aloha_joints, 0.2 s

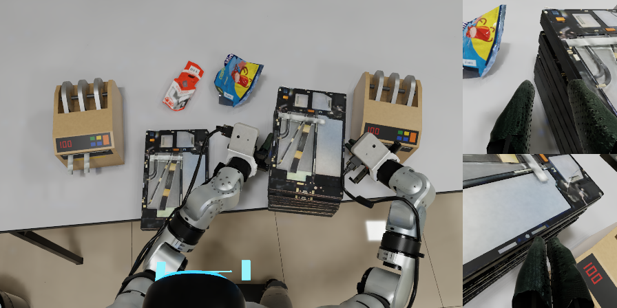R joints -21 -41 -19 17 -6 13 66, 376 -275 149, 75 43 -50, 63 -68 37, 0. L joints -47 0 -26 9 -36 48 27, 404 -86 142, 82 -43 -37, -42 -90 13, 27. Camera 13 -7 944, 40 -2 -92, -2 -100 1
[-0.815, -0.008, -0.449, 0.151, -0.625, 0.837, 0.479, 0.37, -0.362, -0.715, -0.336, 0.295, -0.102, 0.229, 1.143, 0.00]

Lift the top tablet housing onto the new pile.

[-0.829, -0.033, -0.467, 0.145, -0.632, 0.831, 0.461, 0.39, -0.365, -0.719, -0.346, 0.279, -0.090, 0.228, 1.149, 0.00]
